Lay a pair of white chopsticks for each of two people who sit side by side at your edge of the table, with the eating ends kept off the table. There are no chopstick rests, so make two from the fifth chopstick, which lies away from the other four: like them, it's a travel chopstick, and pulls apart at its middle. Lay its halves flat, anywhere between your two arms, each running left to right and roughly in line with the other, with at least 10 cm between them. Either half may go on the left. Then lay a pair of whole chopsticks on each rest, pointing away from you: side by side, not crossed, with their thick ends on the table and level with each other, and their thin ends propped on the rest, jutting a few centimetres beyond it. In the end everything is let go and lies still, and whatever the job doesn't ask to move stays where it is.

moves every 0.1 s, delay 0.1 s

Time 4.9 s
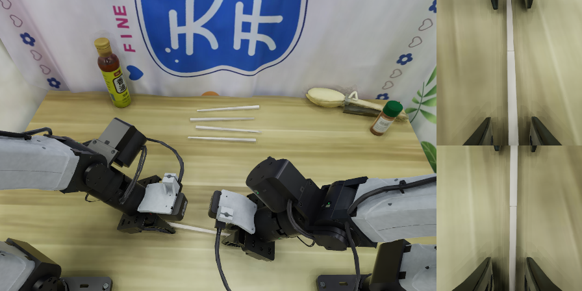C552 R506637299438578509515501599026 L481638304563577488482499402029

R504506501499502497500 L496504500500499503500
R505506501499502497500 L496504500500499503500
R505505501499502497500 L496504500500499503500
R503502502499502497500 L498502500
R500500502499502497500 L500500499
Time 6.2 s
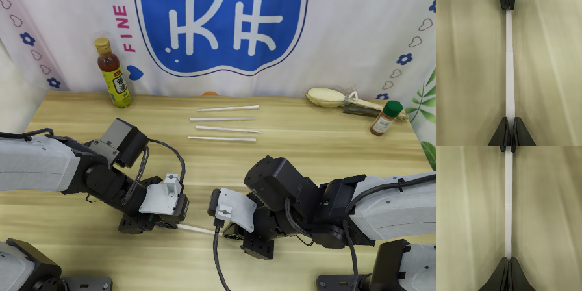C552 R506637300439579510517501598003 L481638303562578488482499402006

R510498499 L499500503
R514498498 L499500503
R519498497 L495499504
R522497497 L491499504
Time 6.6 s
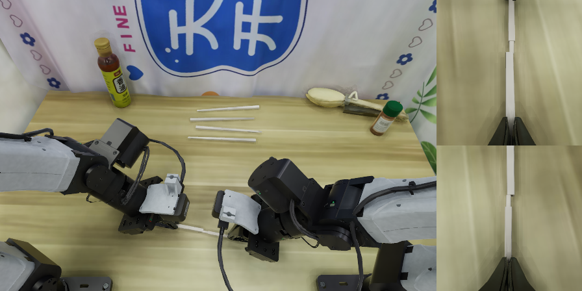C552 R510637299442581510518501598003 L481638303561578488483498402006

R519493506501497502498 L490494511501499500496
R513489515501495502498 L490489518502498499496
R511484526501491504498 L490484531503496498496
R511479535503489504498 L491480541504495496496
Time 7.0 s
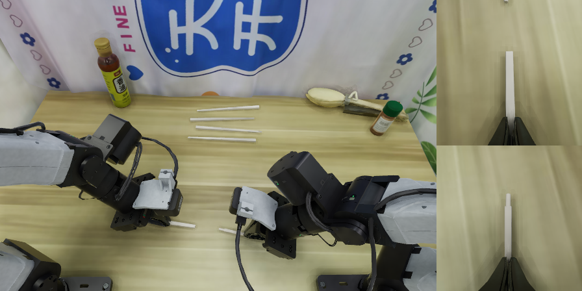C552 R518637301444583509521504598003 L476637306558581489488495401006

R508478541505486506498 L492482546504495494496
R505477544507483509498 L494485547504495493496
R506481545507482509498 L496494540503497492496
R507485545508481510498 L498500534503498492496
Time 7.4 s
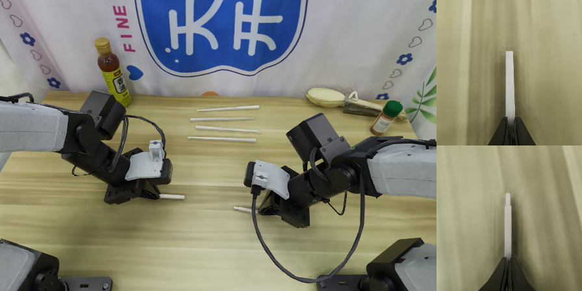C552 R525635313446584503517508598003 L470635320556583497499497400005

R505491541509482510498 L501504522502500492496
R503496537509484509498 L505504518504501491496
R500499527508488508498 L505501513503501493496
R498500521508491508498 L504500508502501495496
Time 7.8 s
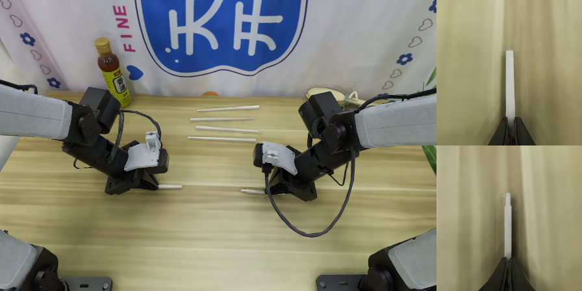C552 R529637324443582496505508600003 L469638325558581499502497400005

R497498514507494506498 L504499505501502496496
R498498512506496504498 L504499505501502496496
R499498511506497502498 L504499505502502496496
R500498511505498502498 L504499505502502496496
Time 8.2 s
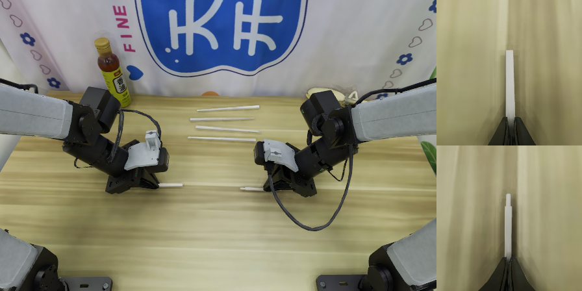C552 R529637325440580495500507600003 L469638326559581499502497400005

R500498510505499502498 L503500504501501496496
R500498510505499502498 L502500502500501497496
R500498510504499501498
R501498508503500501498
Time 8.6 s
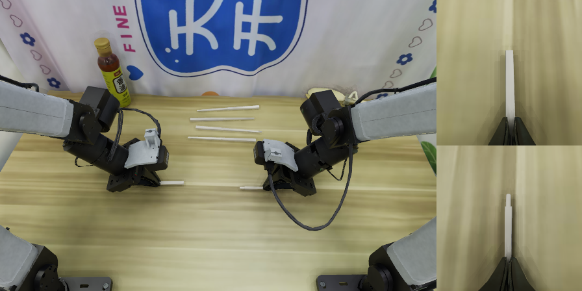C552 R529637326439579495498505600003 L470638327561579500501498400005

R501498507503500501498
R501498505
R500498502
R499498501
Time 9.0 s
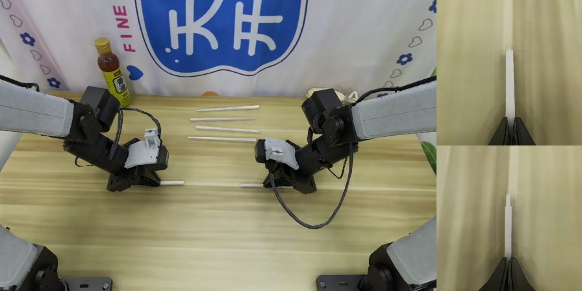C552 R529637328439579497498503600003 L470638327561579500501499400005

R499498501
R499498501
R499499501
R499499501
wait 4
R499499500500500500522 L501500499500500500520
R499499500500500500522 L500500499500500500520
R499499500500500500514 L500500499500500500514
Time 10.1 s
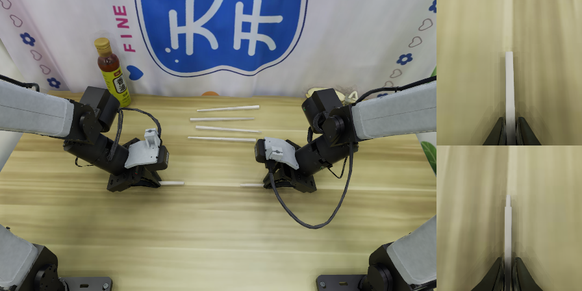C552 R529637328439579497498502600016 L470638327562579499501498400017

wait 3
R498493502502500502500 L501494501502500499500
R497487504504500503500 L502488504505500498500
R495477506508500506500 L504478506508500495500
R493469508510500508500 L506468509512500493500
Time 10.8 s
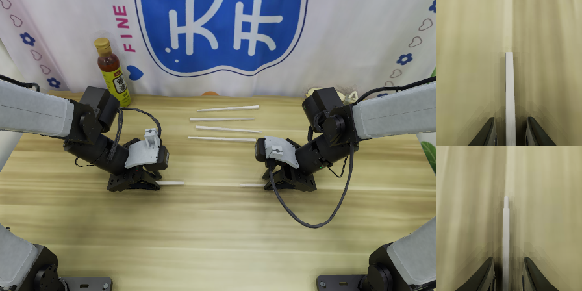C552 R529636329438579499498500600023 L470638328562579500501499400024

R493466507511500509500 L508462509513500491500
R494468505510500509500 L508461508513500490500
R496478503506500507500 L511470509508500493500
R497488500503500505500 L513477511504500497500
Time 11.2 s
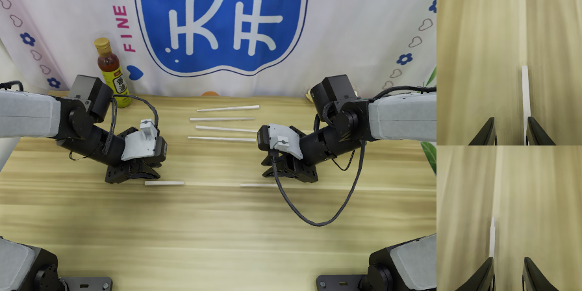C552 R527626331433574508499488599023 L471630331564576509501511401024

R498495499 L523480524501500506500
R499496499 L531478539500500514500
R500497498 L537482551499499523500
R500497498 L536486557499497528500
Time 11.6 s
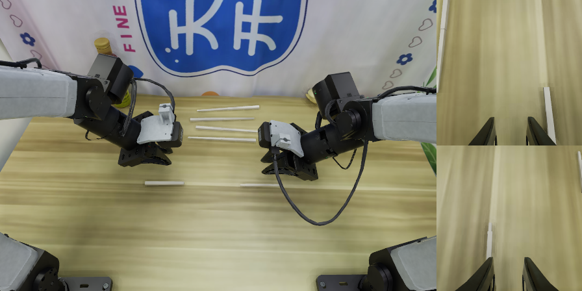C552 R527625332432572509499487599023 L478625338557582507497511401024

R500498498 L537492562500496530500
R500499498 L535497564502496531500
R500501498 L531506558504496529500
R501502498 L528512553505497526500
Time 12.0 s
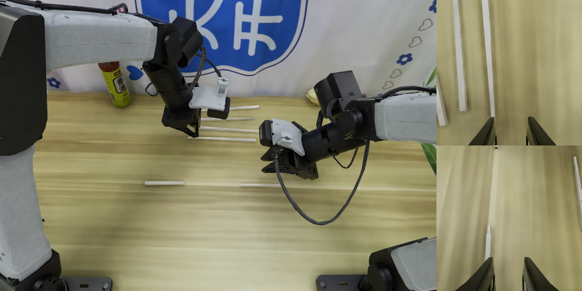C552 R526624332430571510499486599023 L491625356527596502492504400024

R501502498 L518510538505497519500
R501502498 L512506528505498512500
R500502498 L505497515504498506500
R500502498 L505491509504498502500
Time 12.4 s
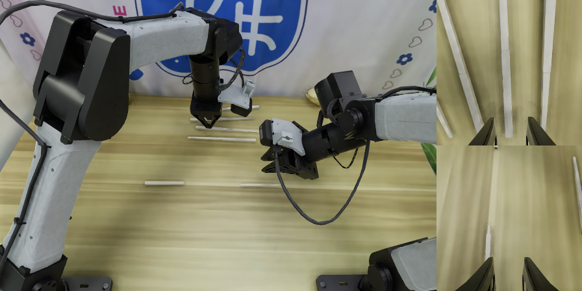C552 R526624332430571510499486599023 L497632368505600503492504400024

R500502498 L505491503
L505492501
L505493500
L506493500
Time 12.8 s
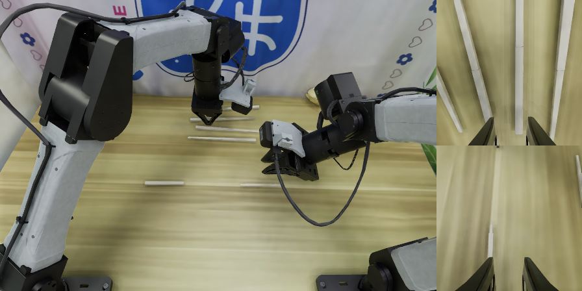C552 R526624331430571509499487599023 L497631369503600506493506400024

L505494500
L504496500
L502498499
hold
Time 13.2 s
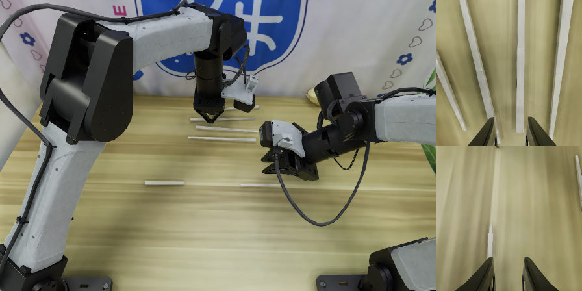C552 R526624331430571509499487599023 L498629369504600507493507400024

hold
hold
L499507499497500500500
L498514498496500501500
L498522497494500502500
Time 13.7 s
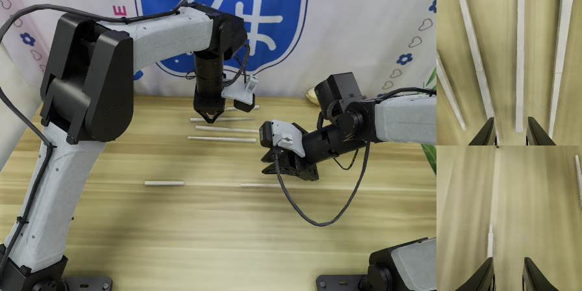C552 R526624331430571509499487599023 L498630369503600506493506400024

L497526495494500503500
L497524496494500502500
L497520496495500502500
L498516497496500501500
